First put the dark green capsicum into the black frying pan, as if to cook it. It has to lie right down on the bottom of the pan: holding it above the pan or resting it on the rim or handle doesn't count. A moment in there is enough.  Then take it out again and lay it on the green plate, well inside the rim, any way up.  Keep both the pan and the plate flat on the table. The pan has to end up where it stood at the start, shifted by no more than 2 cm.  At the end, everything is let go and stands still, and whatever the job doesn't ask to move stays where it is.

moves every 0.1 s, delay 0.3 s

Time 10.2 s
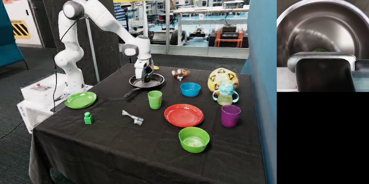C528 R504632533500600501453501412060e409515555

R505504499
R504503499
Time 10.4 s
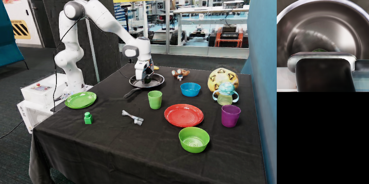C528 R504634533500600501453501412060e410515554

R504501498
R504499498
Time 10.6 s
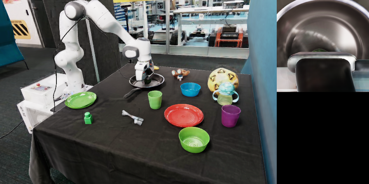C528 R504635533500600502453501412060e411515554

R504499498
R504499498
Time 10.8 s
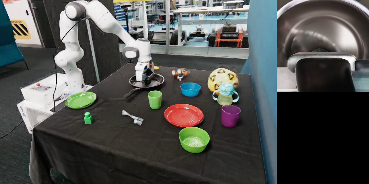C528 R504635533500600502453501412060e411516554

R504499498
R504499498
R504499498
R503499499
R503499499
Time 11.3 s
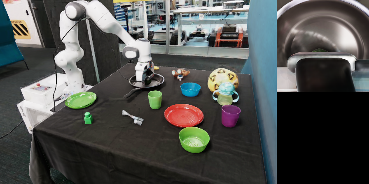C528 R504635533500600501452501412060e411516554

R501499499
R500499498
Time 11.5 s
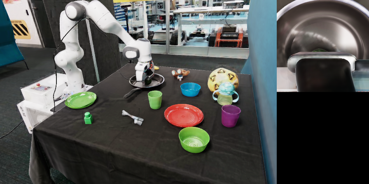C528 R505635533500600500452500412060e411516554

R499499498
R499499498
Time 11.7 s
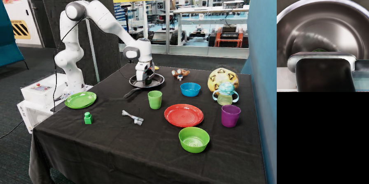C528 R505635533500600500452500412060e412516554

R499499498
R499499498
R499499498
R499499498
R499499498
hold
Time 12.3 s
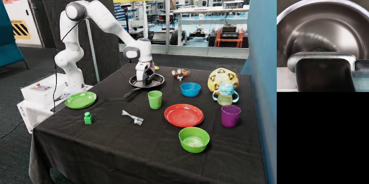C528 R505635533500600500452500412060e412516554

hold
hold
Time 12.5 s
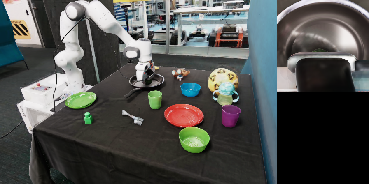C528 R505635533500600500452500412060e412516554

hold
hold
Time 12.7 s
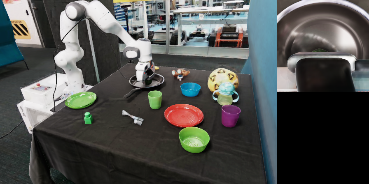C528 R505635533500600500452500412060e412516554

R499499501501500501522
R499499500501500501522
R500499500500500501518
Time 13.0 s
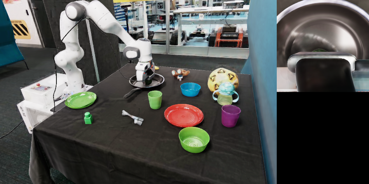C528 R505635533500600500452500412060e412516554

hold
hold
